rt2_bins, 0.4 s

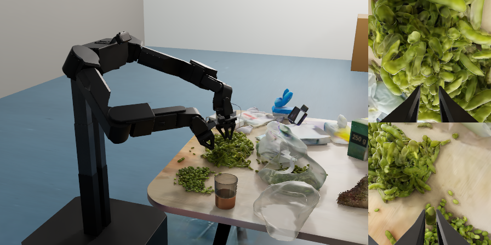R 537 -100 117, 34 39 -86, 55 -82 -16, 15. L 555 116 77, 24 -11 -96, -84 47 -26, 26. Camera 975 -1676 818, -31 89 -34, 94 33 0

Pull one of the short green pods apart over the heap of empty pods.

0 128 128 128 128 128 128 222 128 128 140 128 128 128 169
